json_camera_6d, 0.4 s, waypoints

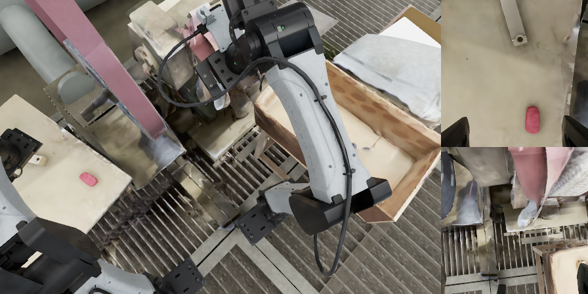R 10 -164 583, -29 -9 95, 78 -59 18, 98. L -474 33 673, -27 17 95, 49 -83 28, 70. Camera 821, -1 -35 -94
{"right": {"position": [0.010, -0.164, 0.583], "rotation": [-0.549, -0.801, -0.240, 0.785, -0.593, 0.182], "gripper": 0.098}, "left": {"position": [-0.474, 0.033, 0.673], "rotation": [-0.830, -0.539, -0.146, 0.487, -0.826, 0.285], "gripper": 0.070}}

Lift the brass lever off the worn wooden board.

{"right": {"position": [0.010, -0.164, 0.583], "rotation": [-0.549, -0.801, -0.240, 0.785, -0.593, 0.182], "gripper": 0.098}, "left": {"position": [-0.558, 0.013, 0.793], "rotation": [-0.920, -0.325, -0.220, 0.238, -0.908, 0.344], "gripper": 0.056}}
